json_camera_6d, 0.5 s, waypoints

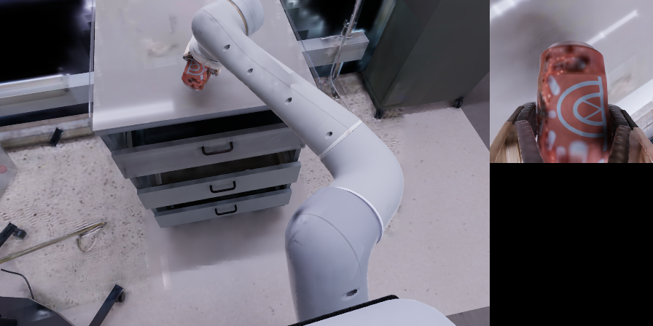R -109 -252 817, -31 -2 95, -88 -37 -30, 65. Camera 672, 0 -49 -87
{"arm": {"position": [-0.109, -0.252, 0.817], "rotation": [-0.358, 0.928, -0.099, -0.879, -0.371, -0.298], "gripper": 0.065}}

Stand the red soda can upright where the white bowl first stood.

{"arm": {"position": [-0.151, -0.303, 0.840], "rotation": [-0.080, 0.914, 0.397, -0.964, 0.030, -0.264], "gripper": 0.024}}
